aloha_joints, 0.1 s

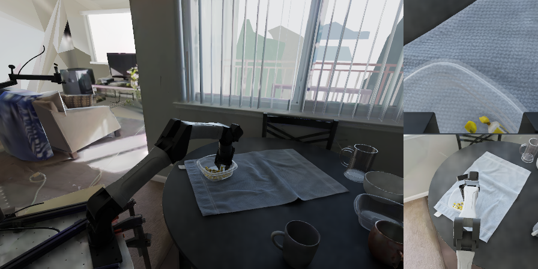R joints 11 157 140 -49 -19 -23, 561 146 19, 33 39 -86, 63 -77 -11, 25. Camera 7 -527 587, 50 77 -40, 84 -54 0
[0.188, 2.741, 2.451, -0.851, -0.326, -0.396, 0.33]

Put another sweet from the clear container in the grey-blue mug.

[0.189, 2.745, 2.463, -0.872, -0.323, -0.397, 0.33]
